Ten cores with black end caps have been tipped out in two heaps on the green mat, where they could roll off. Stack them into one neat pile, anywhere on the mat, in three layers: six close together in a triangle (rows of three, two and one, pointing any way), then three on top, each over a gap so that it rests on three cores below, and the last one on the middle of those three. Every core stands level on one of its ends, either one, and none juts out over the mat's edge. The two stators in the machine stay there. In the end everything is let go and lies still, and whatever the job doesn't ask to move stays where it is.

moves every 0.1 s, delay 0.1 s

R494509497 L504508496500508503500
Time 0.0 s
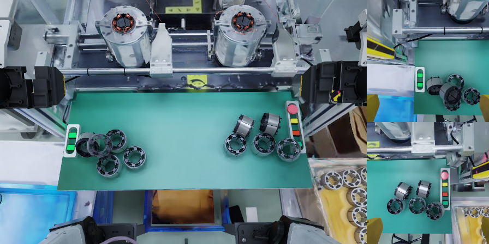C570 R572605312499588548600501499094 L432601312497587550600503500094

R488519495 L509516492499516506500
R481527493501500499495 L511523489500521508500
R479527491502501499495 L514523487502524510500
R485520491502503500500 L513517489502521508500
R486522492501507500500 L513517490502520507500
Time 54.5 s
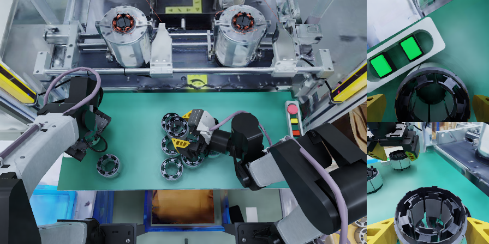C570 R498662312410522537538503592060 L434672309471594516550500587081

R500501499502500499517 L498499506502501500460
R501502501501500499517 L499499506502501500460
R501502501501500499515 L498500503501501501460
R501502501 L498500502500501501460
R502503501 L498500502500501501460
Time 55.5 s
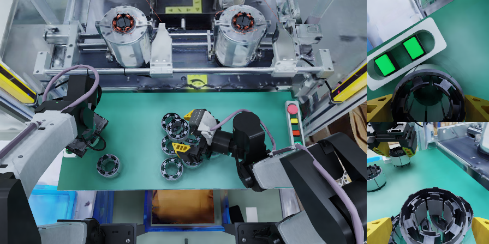C570 R501660310411529536540508592075 L434669308471595513551504586060

R535457507506502491500 L521452502506506500490
R534462511511500492500 L531460499506507500490
R532474509509499492500 L536470495504505500490
R531481507507498492507 L537477492504503500490
R530481509508497492507 L538480492505501500490
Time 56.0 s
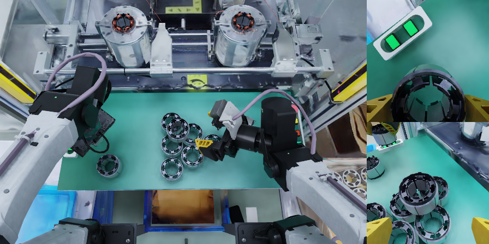C570 R517653309418544537544509589078 L445656305474595516560503580060

R530483509509497492500 L538481492506500500490
R529486509508497492500 L538483491506499501490
R529489508507498492500 L538485492506499501490
R527490509506498492500 L535487493506499500490
R528495508504498491500 L535490493505499500490
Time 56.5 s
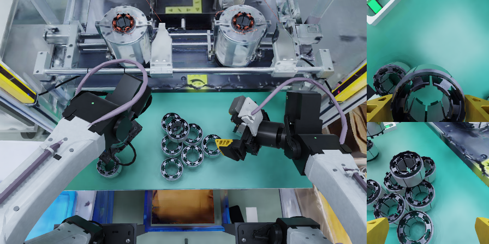C570 R529652309423554535546507589081 L462652300477595520566500575060

R530499507502499490500 L537492492504500501490
R526499508503499490500 L530494494503499502490
R527501508502499488500 L530494495503499501490
R530503507499500487500 L532494494503500501490
R534506507497501486500 L537494493504502501490
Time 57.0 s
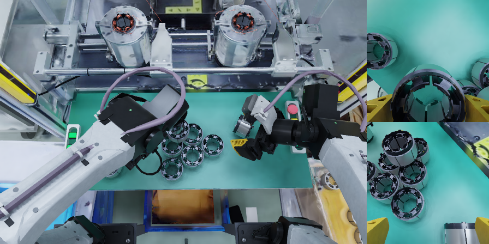C570 R537653309428562532545507589081 L475651297478595521568500573060

R534506507497501485500 L536494493504503501490
R532506507498501484500 L532495494504503501490
R531505506498500483500 L529496494503503501490
R528505505497500483500 L526497495503503501490
R527506505496500483500 L524498495503504501490
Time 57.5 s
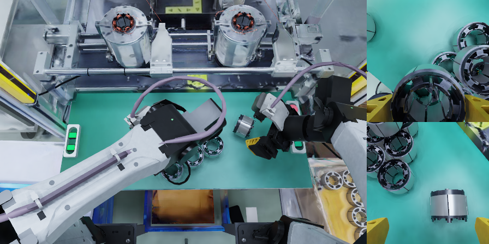C570 R548656310441576527547506588081 L491650294481595524574498567060

R524508505495501484500 L521499496503504501490
R522509506495501484500 L520500496503505501490
R516506505496501488500 L514500499503503501490
R509504506498500491500 L508504500503503502490
R502502507500499494500 L505506502503502502490
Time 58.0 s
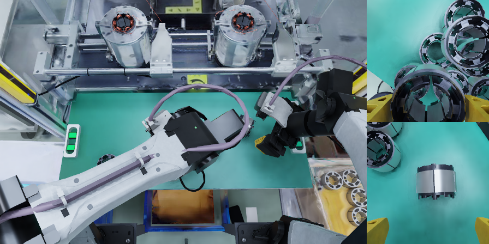C570 R554660310453585522548504587081 L497651292481595525578499563060

R499502507500499495500 L504508502502502502490
R499501509501500496500 L500509500502502503490
R499501509 L498510499501502504490
R499500508501501498500 L495512498501502505490
R499500508 L493514497500502506490
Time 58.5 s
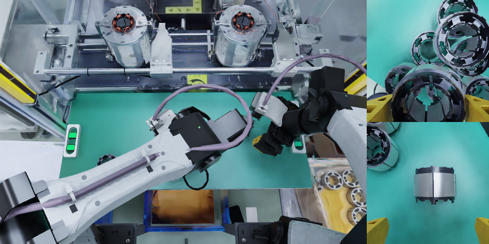C570 R552661312455587522546501589081 L499653293483595526578497562060

R500500507 L493513497500503506490
R500500505 L493510497500503505490
R501500504 L494507498501502504490
R502499504 L494506497501502504490
R502499504 L494506498501502504490
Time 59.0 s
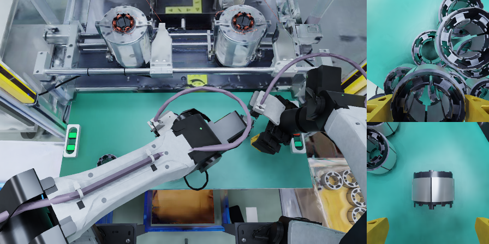C570 R552661313455587522546501589081 L499655293482595525579499562060

R502499504 L494505497501502504490
R502499504 L495504498501501504490
R502498504 L498502499
R501498503
R500499502
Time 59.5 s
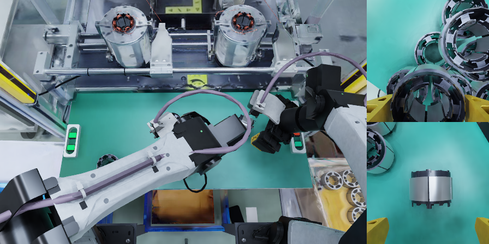C570 R552662313456587522547501588081 L498656293479594526579500561060

R500499501
hold
hold
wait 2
R495514497499499500500 L499503501499499499490
R490528494497499501500 L499506503
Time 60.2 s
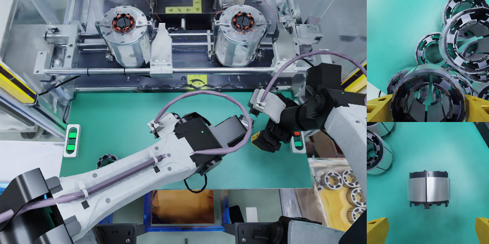C570 R552661315457587524547498588081 L497657293478594527580501561060

R489531489495499501500 L499506503
R487536484492500501500 L500507504498499498490
R487535490495500501500 L500508504498499498490
R487534491494501501500 L500508504498499498490
R489532488493501500500 L499507503497500498490
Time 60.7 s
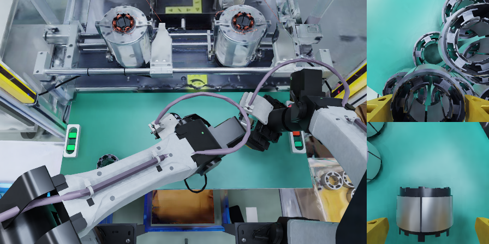C570 R547672317456586524544498590081 L498659293479594527579501561060

R493523487494501500500 L500504502497500498490
R496518487495501500500 L500502502497500498490
R498506494498501500500 L501501501498501498490
R499498500500501500500 L503500500499502499490
R500497500500501500460 L502500500499501499518
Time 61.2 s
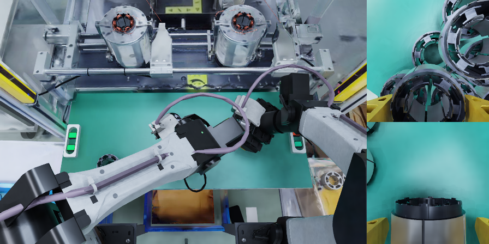C570 R545676317456587523545499589081 L498660294479594526580501560060

R500497500500501500460 L502500500499501499518
R500498500500500500460 L501500501499500499515
R500497500501500500460
R500497500501500500460
R500497500501500500460
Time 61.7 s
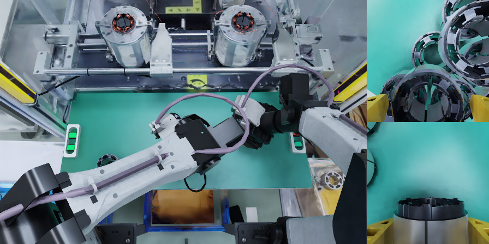C570 R545676317456587523545500589060 L498660294479594526580501560076

R501487501501502501490 L506483501500501496500
R502477501500504503490 L512466502501502493500
R501473502497510506490 L505455501499507491500
R497471506497514510490 L494452498498512491500
R497476507498513509490 L491463496497511493500
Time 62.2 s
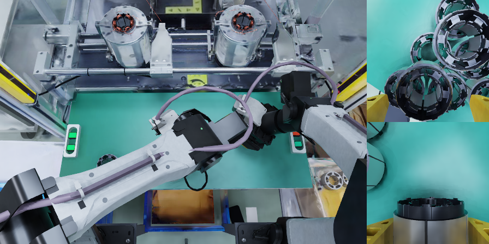C570 R546672316456588520551506586060 L497651293483595527583499556076

R494476503495515512490 L487476498497510494500
R491474501493517514490 L483486498496509496500
R488470500491519515490 L476491496496509497500
R485468500491520516490 L472496493496510498500
R483469499490521516490 L472501492495510499505
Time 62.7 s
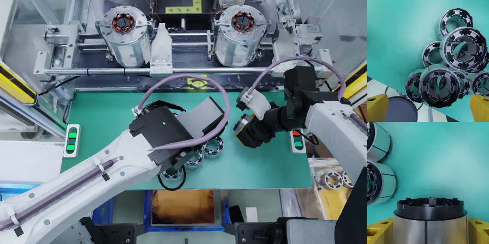C570 R544667314452586517566523572060 L489645294489596526588497547076

R481470498489521517490 L473502493495510499505
R480471497488520517490 L475504493495510499500
R479472497488519516490 L477504493495511498500
R482476499492513513490 L486503494496509498500
R484477499493512512490 L489503495497508497500
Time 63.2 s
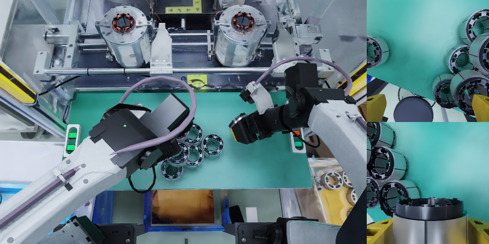C570 R539661311446583515578542547060 L478646292490597523592500538081

R485478499493512512490 L490504496497507497500
R484478498493511512490 L489504496497506498500
R486479500496508511490 L493502496498505498500
R487480500497507510490 L495502496498505497500
R488480500497506509490 L494502496498504497500
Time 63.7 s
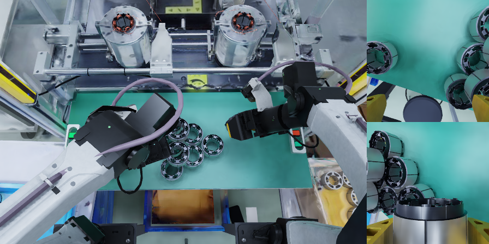C570 R537659310443581513580551531060 L475648292491597521595502532081

R487480499496507510490 L493502497498504497500
R487480499496507510490 L493502497498504497500
R487480499497506510490 L494502497498504497500
R489481500499504508490 L497501497498503497500
R491483501501502507490 L499501497499502497500
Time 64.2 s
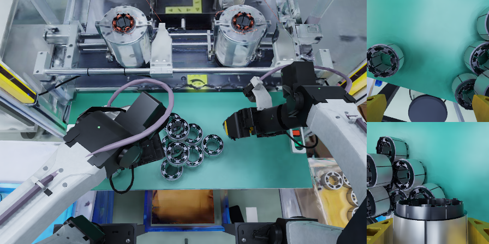C570 R535658309440580511580557519060 L471649292492598519596503528081

R492484502503501506490 L501500497499501497500
R492485502503500506490 L501500497499500497500
R492485501504499506490 L501500498500500497500
R494487501503499505490 L501500498500500497500
R496492501502499504490 L501500498
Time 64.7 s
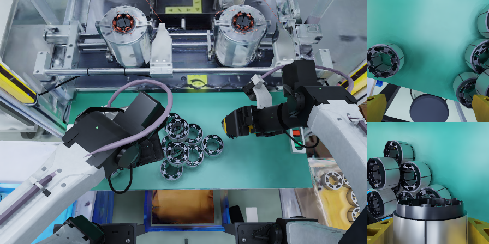C570 R534655309438578513578559519060 L471649291493598519596502527081

R498496501
hold
hold
hold
R497498498495505502490 L493502499499502500500
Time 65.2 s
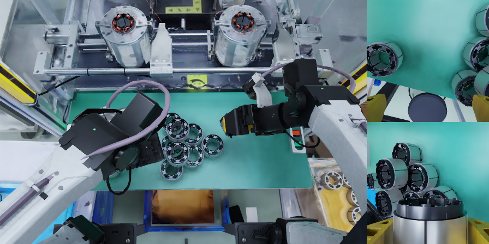C570 R533653310436575513576562520060 L472649291494598518596500527081

R493495496489510505490 L487504498498504500500
R490492494483514507490 L484505497497507500500
R487491493481516508490 L485505497497509500500
R487491494480517508490 L486506497496511500500
R487492494479517509490 L487506497496511500500
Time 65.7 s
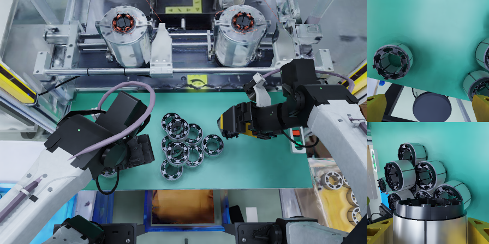C570 R529651308432573510573568498060 L465651290495599515597501523081

R488493494478517508490 L488506497496511500500
R488494494477517508490 L489505497497511500500
R487496494476516508490 L490504498497511499500
R487497494476516508490 L491504498497511499500
R487499495475516507490 L491504498497511499500
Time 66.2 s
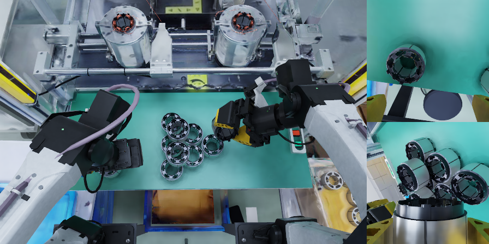C570 R525649305427568506563570466060 L459653290497599511599501513081

R488501495474516507490 L492505498496511499500
R489504495474515507490 L492505499496511499500
R489506495473515507490 L493505499496511499500
R489510495472514506490 L493506498496511499500
R489512494471514506490 L493507498495511500500
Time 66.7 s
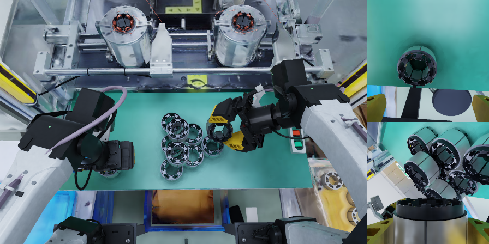C570 R521647304422563502549562438060 L455654290499600509600501503081

R490514494470514505490 L494508498495511500500
R490516493470514505490 L494509499495511500500
R491518492469513505490 L495509499495510499500
R492519490468513505490 L495509499495510499500
R493521488467512504490 L497509499495509499500
